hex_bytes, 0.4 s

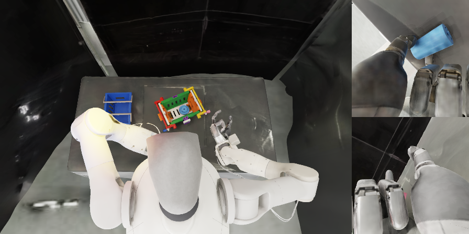R 261 1050 366, 47 -11 87, 88 13 -46, 50, tips -53 -65 200, -51 -126 201, -25 -77 96, -5 -80 91, 13 -87 82. L -71 1190 149, -26 97 1, 97 26 -1, 30, tips -45 76 196, -45 116 196, -25 77 98, -4 79 93, 14 85 83. Camera 1210, 0 95 32, 100 0 0

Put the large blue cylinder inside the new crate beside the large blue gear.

8008008008008008007CF8008008008008008008008008008008008008008008007FE7F17B980B7F6802FFF800800800800800800800800800800800800800800800
